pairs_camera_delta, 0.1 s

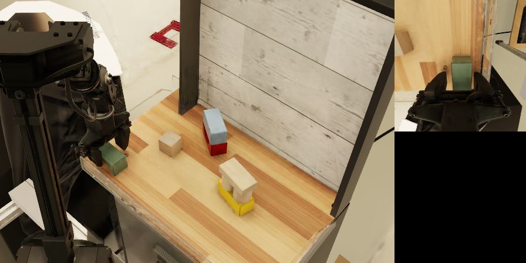R -150 32 844, 0 67 75, -70 53 -47, 43. Camera 677, 0 -67 -74

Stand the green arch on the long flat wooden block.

position x=-1 y=+5 z=+3 rotation rx=-0.9 ry=-0.5 rz=+0.4 grip=-43
